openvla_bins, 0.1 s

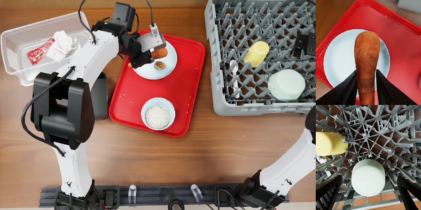R 477 -152 699, 4 13 99, 97 24 -7, 91. L -30 -170 773, 49 7 87, 35 90 -26, 30. Camera 789, 0 -30 -95

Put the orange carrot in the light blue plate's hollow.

128 128 128 128 128 128 255 129 121 133 128 124 114 53
